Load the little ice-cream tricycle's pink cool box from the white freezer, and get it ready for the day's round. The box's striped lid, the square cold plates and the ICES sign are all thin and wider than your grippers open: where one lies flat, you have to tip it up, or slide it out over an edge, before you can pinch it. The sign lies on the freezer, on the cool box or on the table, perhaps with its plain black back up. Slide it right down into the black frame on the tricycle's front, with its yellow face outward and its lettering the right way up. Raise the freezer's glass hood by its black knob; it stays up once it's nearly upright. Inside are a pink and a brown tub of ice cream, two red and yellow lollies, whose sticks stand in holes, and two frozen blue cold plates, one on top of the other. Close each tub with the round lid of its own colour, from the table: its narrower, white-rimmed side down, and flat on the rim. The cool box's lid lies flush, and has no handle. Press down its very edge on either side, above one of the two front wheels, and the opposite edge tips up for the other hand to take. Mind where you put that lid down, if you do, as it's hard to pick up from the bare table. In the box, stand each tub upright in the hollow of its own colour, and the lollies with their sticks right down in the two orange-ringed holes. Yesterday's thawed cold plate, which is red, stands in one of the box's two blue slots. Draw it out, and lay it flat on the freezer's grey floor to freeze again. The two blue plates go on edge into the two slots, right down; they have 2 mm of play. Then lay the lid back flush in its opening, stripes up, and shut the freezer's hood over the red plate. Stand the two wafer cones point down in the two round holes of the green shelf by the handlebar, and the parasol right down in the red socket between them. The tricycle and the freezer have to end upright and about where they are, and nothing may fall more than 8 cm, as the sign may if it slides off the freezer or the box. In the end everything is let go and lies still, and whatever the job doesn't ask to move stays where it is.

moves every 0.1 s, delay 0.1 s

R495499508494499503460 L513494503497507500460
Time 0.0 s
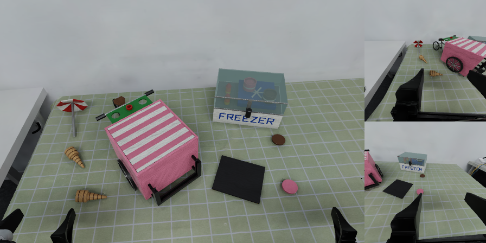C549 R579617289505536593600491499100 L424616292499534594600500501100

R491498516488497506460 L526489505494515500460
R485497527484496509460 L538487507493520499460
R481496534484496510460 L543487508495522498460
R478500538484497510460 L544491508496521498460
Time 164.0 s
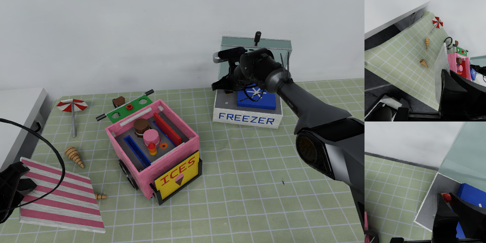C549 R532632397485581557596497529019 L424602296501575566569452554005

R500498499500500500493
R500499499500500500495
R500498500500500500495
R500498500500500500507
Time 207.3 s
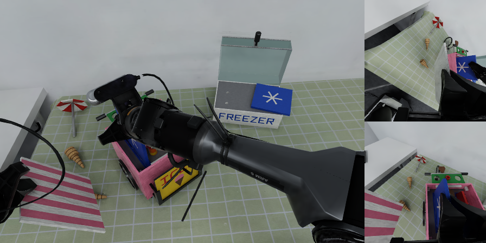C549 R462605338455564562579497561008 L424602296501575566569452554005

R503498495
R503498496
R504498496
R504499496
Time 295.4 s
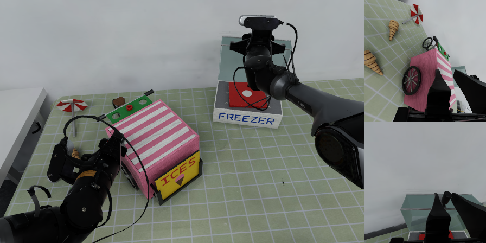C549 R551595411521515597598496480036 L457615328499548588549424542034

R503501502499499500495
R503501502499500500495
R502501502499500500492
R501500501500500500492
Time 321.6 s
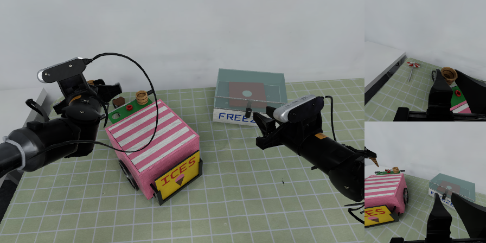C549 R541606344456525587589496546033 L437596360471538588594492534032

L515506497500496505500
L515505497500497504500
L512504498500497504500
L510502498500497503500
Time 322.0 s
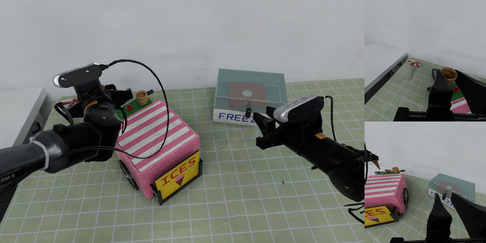C549 R541606344456525587589496546033 L442599359466537586593497538032

L508501499500497503500
L507501499500498502500
L507501499500498502500
L508502499500498502500
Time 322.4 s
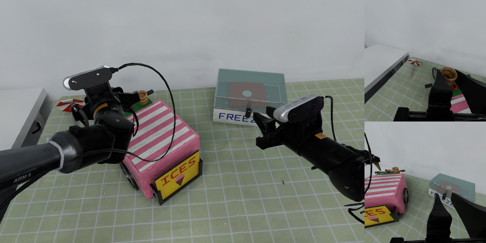C549 R541606344456525587589496546033 L444600358463536585592501540032

L506500499
L503499500
L501498501
L501497501
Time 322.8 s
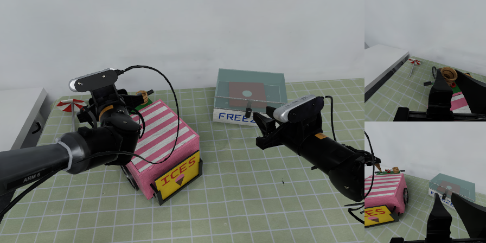C549 R541606344456525587589496546033 L446601357461536585591502541032

L501497501
L501498501
L501498500
hold
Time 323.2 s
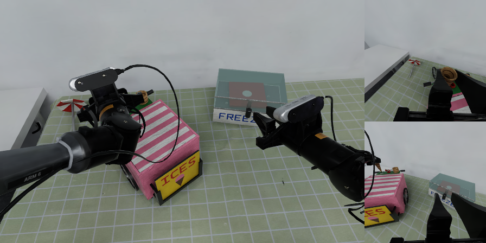C549 R541606344456525587589496546033 L446601358461536585591502541032

hold
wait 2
L499502500498500500500
L499504500495500499500
L499513500496501499500
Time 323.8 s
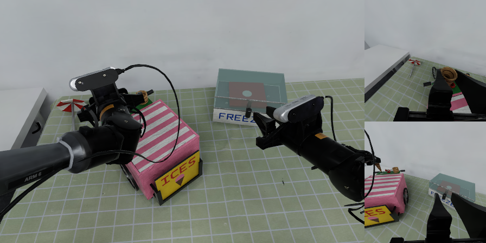C549 R541606344456525587589496546033 L446601357460536584591503542032

L500522501498501499500
L501520501
L500521500
L499519500
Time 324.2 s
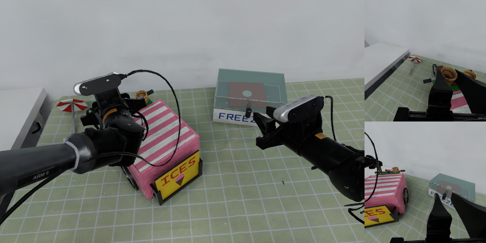C549 R541606344456525587589496546033 L446605357460538583591503542032

L499519500
L499515500
L498513500
L498512500
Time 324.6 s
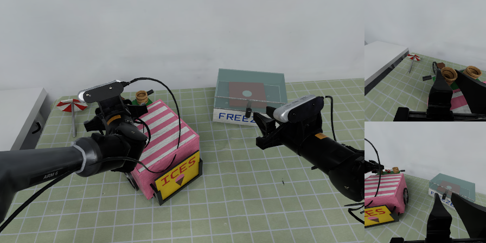C549 R541606344456525587589496546033 L447610357461538584591503541032

L498512500
L498513499
L498513499
L498511499
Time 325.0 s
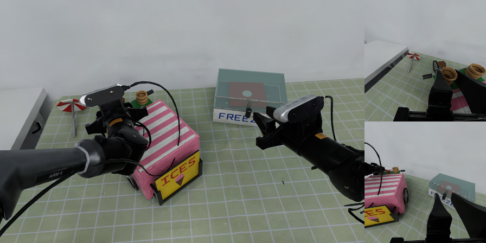C549 R541606344456525587589496546033 L446613357461538584591503541032

L498508499
L498505499
L498504499
L498504500
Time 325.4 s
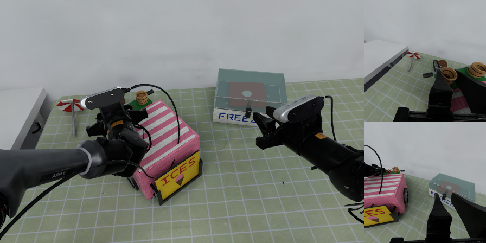C549 R541606344456525587589496546033 L446614357461538584591503542032

L498504499
L499503499
L500503500
hold
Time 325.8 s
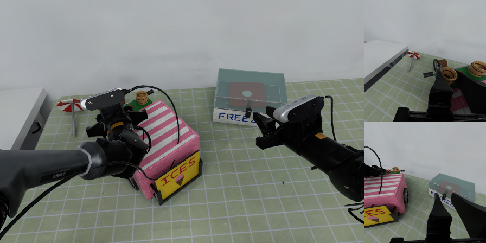C549 R541606344456525587589496546033 L446615357461538584591503541032

hold
hold
L500501500499500500514
L500501500499500500509
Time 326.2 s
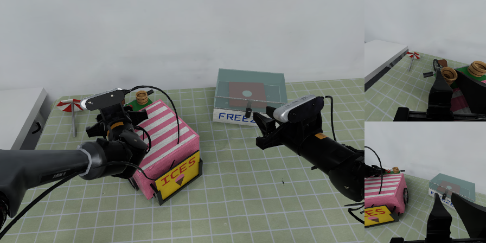C549 R541606344456525587589496546033 L446615357461538584591503541037

hold
hold
hold
hold
L503496492
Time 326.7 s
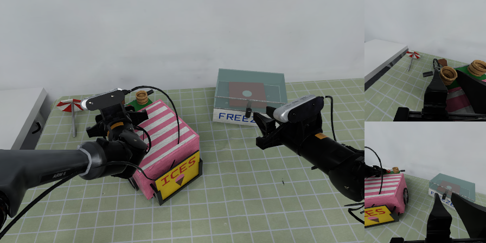C549 R541606344456525587589496546033 L446615357462539584591503540041

L507492484
L509489479
L510486476
L492473486502505497495
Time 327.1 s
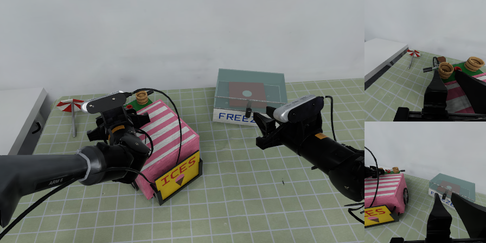C549 R541606344456525587589496546033 L449614352462540583591503540041

L475461496503510494495
L464466505501513492493
L463477510500514493493
L467494512496514494494
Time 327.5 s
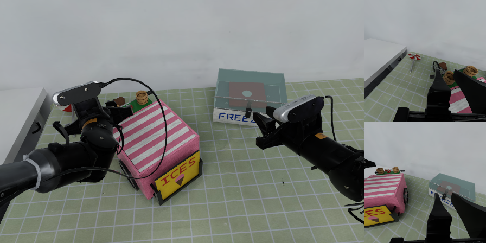C549 R541606344456525587589496546033 L438604353474542587595495531032

L470505513493513495500
L472513514491511494500
L473516515490510494500
L474519517488509494500
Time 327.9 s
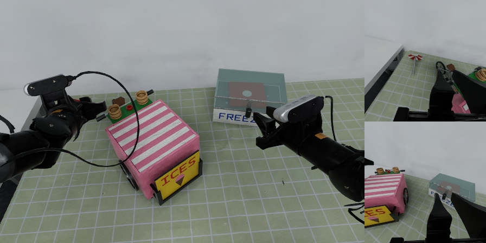C549 R541606344456525587589496546033 L427608357485551585597491522029

L474523517486508495500
L483516511490506497500
L483518511489505497500
L481521513487505498500
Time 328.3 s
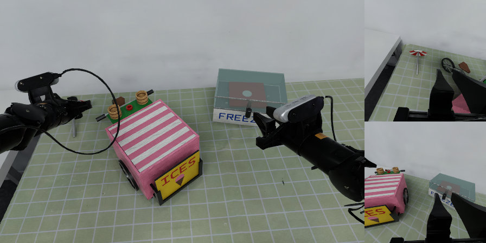C549 R541606344456525587589496546033 L418615362495564577598488516029

L483518512488504499500
L481522512485503499500
L480524514483502499500
L483520511486502499500
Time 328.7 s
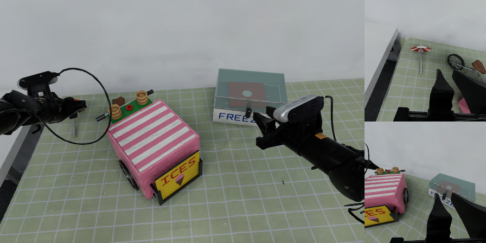C549 R541606344456525587589496546033 L413622366499574567599490514029

L481523511484501500500
L481525513482501501500
L485518511486499501500
L486518508486499502500
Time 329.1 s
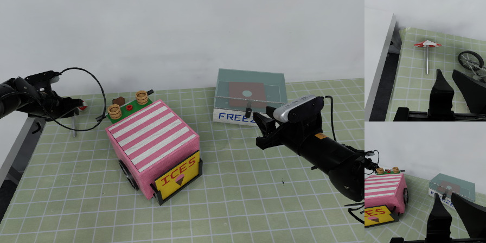C549 R541606344456525587589496546033 L406631371499586552599493513029

L488517509486498502500
L488516510486499503500
L491511505490499502500
L493509504492499502500
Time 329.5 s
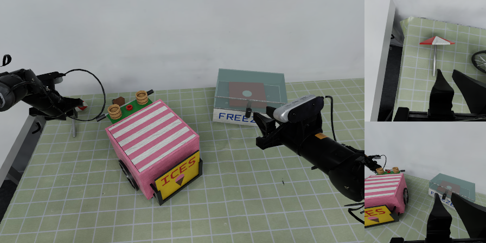C549 R541606344456525587589496546033 L402638374496593536599498515029

L495507505493499502500
L495506505494498503500
L496506504494499503500
L496505503495499502500
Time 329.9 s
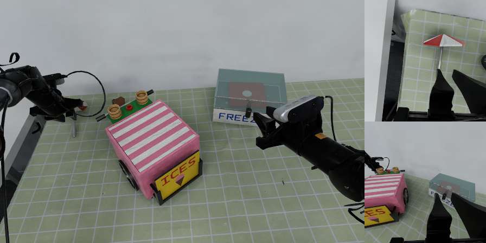C549 R541606344456525587589496546033 L399640375493596529599502517029

L498504504495499502500
L499504504495499502500
L500503504496499502500
L501501502
